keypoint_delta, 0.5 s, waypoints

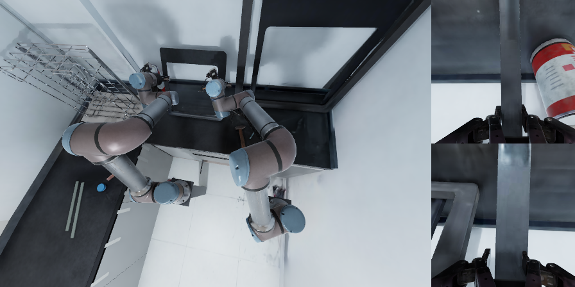R -20 742 678, 13 68 72, -99 1 17, 52. L -426 732 753, 12 68 72, -99 0 16, 33. Camera 954, -9 94 32, 100 9 0

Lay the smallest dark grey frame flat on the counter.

R496601487436572379516570365 L500608492513572364448572375
